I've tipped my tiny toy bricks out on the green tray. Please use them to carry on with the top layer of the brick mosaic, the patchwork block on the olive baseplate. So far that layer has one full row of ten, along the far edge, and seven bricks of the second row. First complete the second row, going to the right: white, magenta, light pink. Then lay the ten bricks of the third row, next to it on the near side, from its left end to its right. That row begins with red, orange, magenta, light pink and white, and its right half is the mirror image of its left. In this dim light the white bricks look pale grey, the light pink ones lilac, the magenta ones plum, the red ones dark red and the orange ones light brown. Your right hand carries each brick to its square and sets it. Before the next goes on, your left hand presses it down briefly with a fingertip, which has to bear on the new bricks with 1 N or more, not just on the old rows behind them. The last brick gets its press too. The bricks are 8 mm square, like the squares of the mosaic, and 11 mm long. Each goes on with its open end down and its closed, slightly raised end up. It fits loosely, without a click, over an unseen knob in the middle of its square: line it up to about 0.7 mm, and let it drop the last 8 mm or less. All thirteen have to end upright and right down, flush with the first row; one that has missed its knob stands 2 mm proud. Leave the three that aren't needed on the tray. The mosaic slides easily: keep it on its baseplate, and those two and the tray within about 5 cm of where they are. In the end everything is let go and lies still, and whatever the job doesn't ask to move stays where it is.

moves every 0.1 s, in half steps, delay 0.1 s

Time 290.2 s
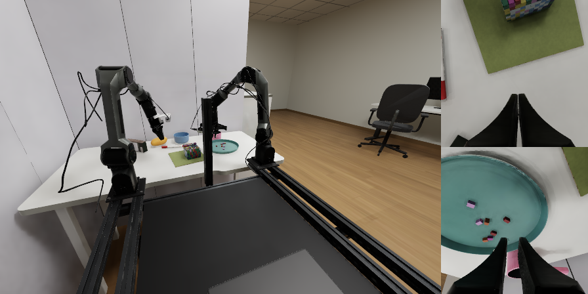C523 R495588493503592539403494522012 L423580466525597505519500402000

R544520526485528501500 L582510531504526501500
R543524524483528500500 L584512527504526499500
R543528524482528502500 L584514526504526499500
R541528521482528502500 L585516524504524499500
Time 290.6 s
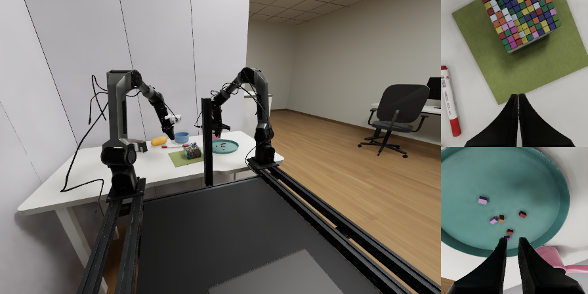C523 R502590498506595531408494538012 L436583471525597502504501400000

R539530520482528502500 L586520520504524499500
R536530519482528504500 L586524515503524499500
R533530516482526504500 L580526513503522499500
R524524511487518502500 L558518510503514499500
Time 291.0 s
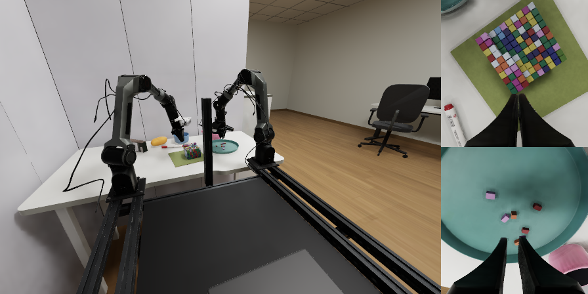C523 R508594502508597522415495553012 L450587474525597499490502400000

R523528508484518503500 L534508506503508499500
R525532509482520504500 L517500506
R526534509481522506500 L511496506
R520526505484516503500 L509496505
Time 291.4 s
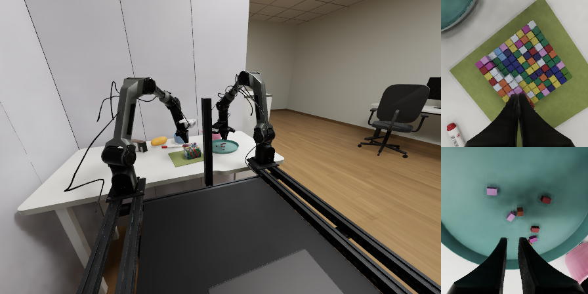C523 R511598505507599514422497562012 L454589474525597498486501401000

R513526500486512504500 L509498503
R507526498487512502500 L509498503
R508526496486512504500 L508498503
R508526496488510504500 L506498502
